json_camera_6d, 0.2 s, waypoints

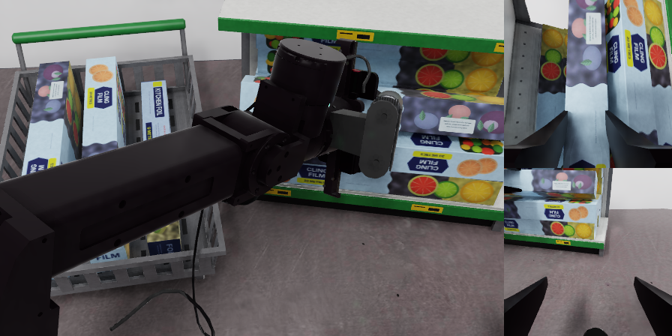R 307 141 579, -4 -49 87, 100 -2 4, 92. L 142 -68 689, 63 -21 75, -7 94 33, 36. Camera 617, 0 -71 -70
{"right": {"position": [0.307, 0.141, 0.579], "rotation": [-0.001, -0.871, -0.492, 0.999, -0.022, 0.036], "gripper": 0.092}, "left": {"position": [0.142, -0.068, 0.689], "rotation": [0.772, 0.259, -0.581, -0.071, 0.943, 0.326], "gripper": 0.036}}

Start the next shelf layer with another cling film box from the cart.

{"right": {"position": [0.307, 0.140, 0.579], "rotation": [-0.001, -0.870, -0.493, 0.999, -0.022, 0.037], "gripper": 0.092}, "left": {"position": [0.147, -0.065, 0.698], "rotation": [0.754, 0.264, -0.602, -0.074, 0.944, 0.321], "gripper": 0.000}}
